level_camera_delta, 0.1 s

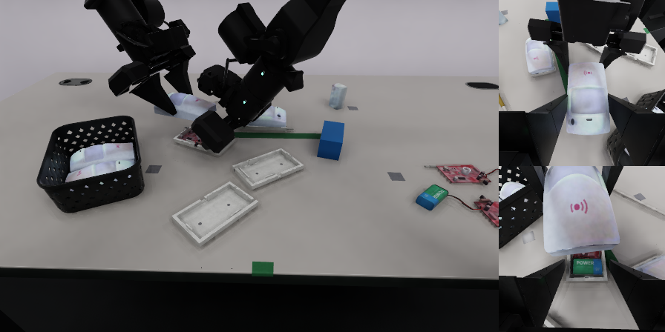R -60 269 460, -54 79 30, 47 -1 88, 73. L -131 209 480, 52 83 -21, -35 -2 -94, 60. Camera 293, 0 60 80, 100 0 0

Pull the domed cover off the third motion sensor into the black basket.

R487483505494508492458 L463489465500476506485
